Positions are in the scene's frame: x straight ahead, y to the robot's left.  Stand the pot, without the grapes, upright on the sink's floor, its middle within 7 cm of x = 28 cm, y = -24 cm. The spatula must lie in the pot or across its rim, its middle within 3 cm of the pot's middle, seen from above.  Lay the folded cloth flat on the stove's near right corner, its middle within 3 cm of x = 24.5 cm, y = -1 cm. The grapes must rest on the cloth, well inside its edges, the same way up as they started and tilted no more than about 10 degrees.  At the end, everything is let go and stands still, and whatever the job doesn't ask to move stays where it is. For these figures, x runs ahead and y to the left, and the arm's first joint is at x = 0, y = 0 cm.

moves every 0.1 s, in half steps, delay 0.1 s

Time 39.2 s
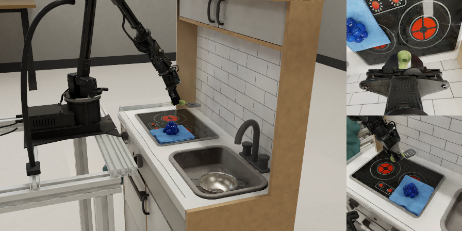C520 R502601545541591503492500600023

R515494423
R512496448
R512498448502504501500
R514500440501500503500
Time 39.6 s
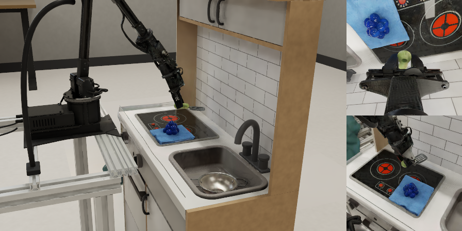C520 R504600534539592503491501600023

R516500421501506503500
R513498447502506501500
R513500447502506501500
R514500439
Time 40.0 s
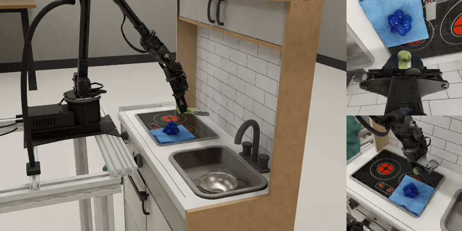C520 R507599523537593503491501600023

R517500422501506503500
R512500444501508503500
R511504446499506502500
R513508438
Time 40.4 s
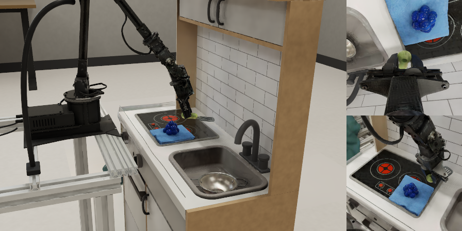C520 R509599511537593503491501600023

R513512422500506504500
R509510445500508504500
R511516446501506503500
R512522440500502504500
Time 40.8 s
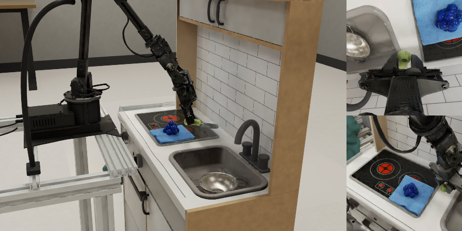C520 R511600501536593502492501600023

R515524423500506504500
R510518449500504504500
R510524449500506504500
R511532441
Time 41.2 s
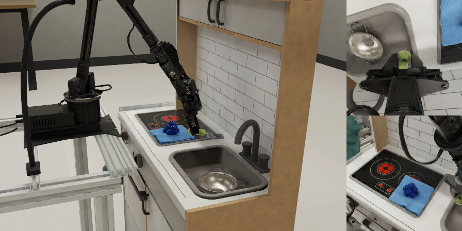C520 R513603490534594501492502600023

R512538429502504505500
R505528450502504505500
R506528452500504504500
R511532446
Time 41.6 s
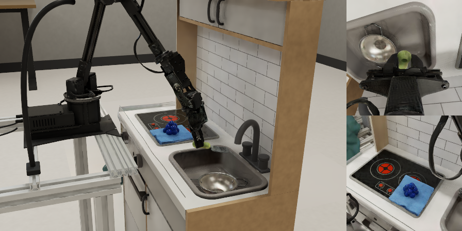C520 R515607480532595501493501600023

R512538433500502504500
R503530453502504505500
R504528462
R507530466
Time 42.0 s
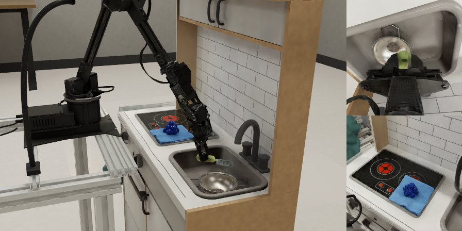C520 R518612470531595501493502600023

R507532466500502504500
R502530470
R502520481
R499522488
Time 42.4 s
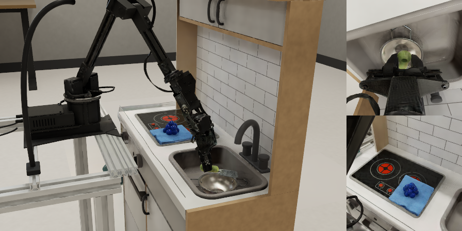C520 R519616464530595501495501600023

R501524494
R500526496
R499524497
R500520496
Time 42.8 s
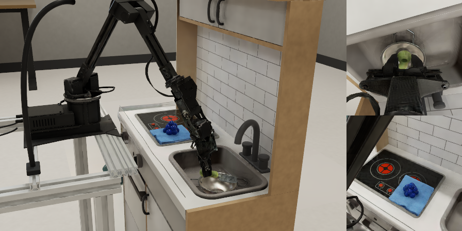C520 R519619464528596502493500600023

R500520496
R502520495
R502516496500500500514
R501512498500500500509
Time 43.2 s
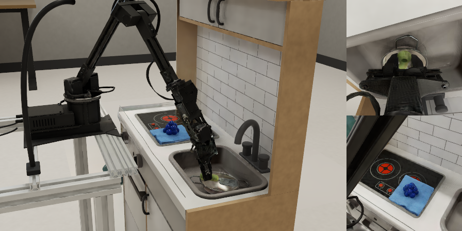C520 R519621464529596502493500600026

R498510499499502502505
R499508497
R501506498
R501508498
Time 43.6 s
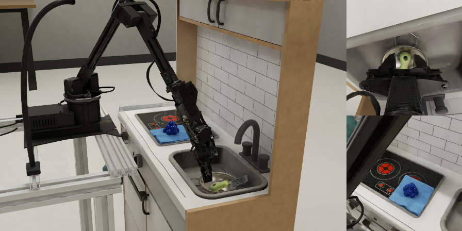C520 R519622464529596502493500600032

R501504498
hold
hold
hold
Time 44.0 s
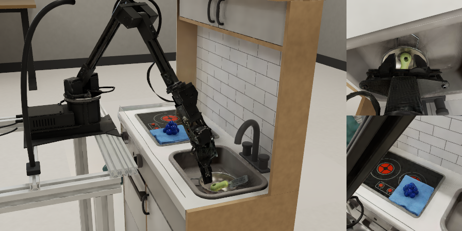C520 R519622463528596501493501600032

R497470503
R496436505
R498422505500498511509
R503420508498498519509
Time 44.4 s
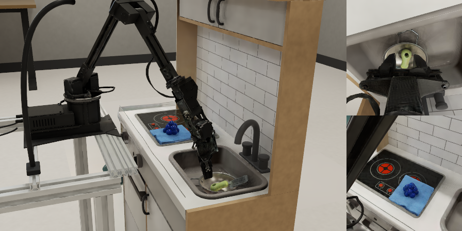C520 R518615463524597501494500600035

R498434510498498528516
R497438507497498527511
R502450514497494521512
R504462520497492516506
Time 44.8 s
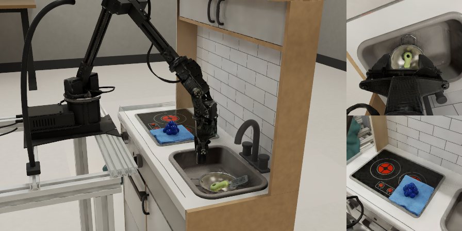C520 R514605462504600501497499600053

R508476517499494508500
R509486515
R509490515
R507492514
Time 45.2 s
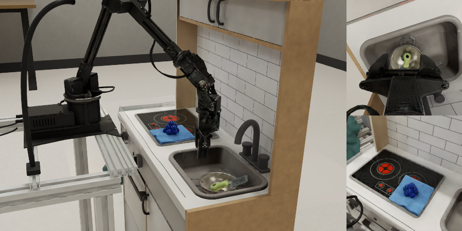C520 R514603462500600500497500600055

R506492516
R508492517
R506494511
R504496506
hold
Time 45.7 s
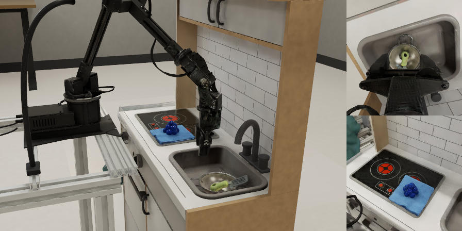C520 R515602463500600500495500600055

hold
hold
hold
hold
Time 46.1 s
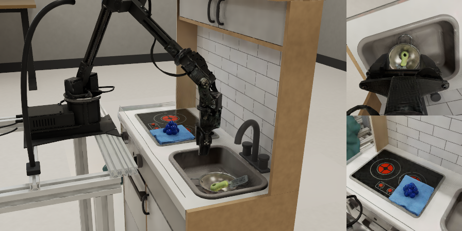C520 R515602463500600500495500600055

hold
hold
hold
hold
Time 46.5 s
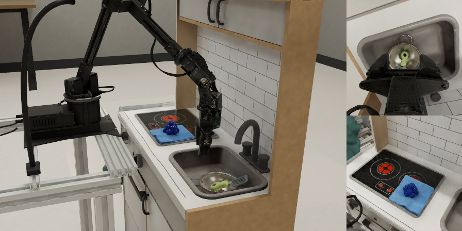C520 R515602463500600500495500600055

hold
hold
hold
hold
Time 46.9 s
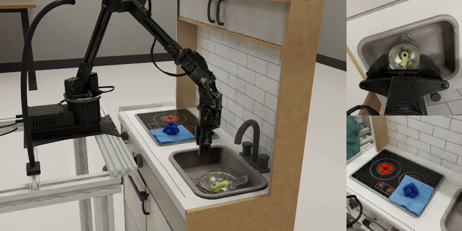C520 R515602463500600500495500600055

done
